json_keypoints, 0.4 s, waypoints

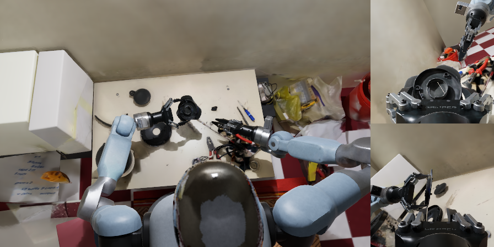R 433 -112 172, 49 83 -28, 53 -53 -66, 38. L 499 7 168, 25 -95 -19, -87 -13 -47, 96. Camera 23 41 1329, 33 -1 -94, -8 -100 -2
{"right": {"points": [374.3, -211.0, 205.0, 417.4, -96.2, 191.1, 448.1, -127.0, 152.8]}, "left": {"points": [469.5, 120.9, 191.7, 449.1, -0.6, 141.0, 549.7, 14.6, 195.8]}}

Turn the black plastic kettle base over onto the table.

{"right": {"points": [370.5, -184.1, 195.5, 424.8, -74.2, 197.7, 448.8, -96.8, 159.9]}, "left": {"points": [469.6, 120.7, 192.6, 466.7, 2.2, 150.8, 532.3, 11.9, 186.0]}}
